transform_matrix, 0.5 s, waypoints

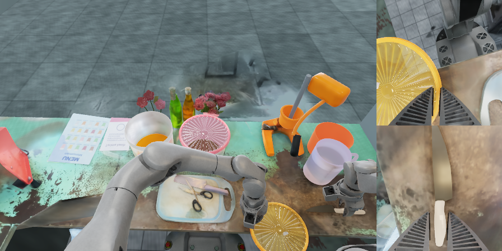R 378 -582 24, -1 -29 -96, 100 -3 0, 34. L 325 -183 23, -5 -15 -99, 31 94 -15, 12. Camera -30 49 1036, 66 4 -75, 3 -100 -3
right matrix: 0.027 1.000 -0.010 0.378 0.956 -0.029 -0.292 -0.582 -0.292 -0.002 -0.956 0.024; gripper: 0.034
left matrix: -0.948 0.314 -0.049 0.325 0.318 0.937 -0.145 -0.183 0.001 -0.153 -0.988 0.023; gripper: 0.012

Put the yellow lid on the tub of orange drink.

right matrix: 0.025 1.000 -0.010 0.379 0.914 -0.027 -0.404 -0.568 -0.404 0.001 -0.915 0.130; gripper: 0.029
left matrix: -0.948 0.315 -0.049 0.325 0.319 0.937 -0.144 -0.183 0.001 -0.152 -0.988 0.023; gripper: 0.000
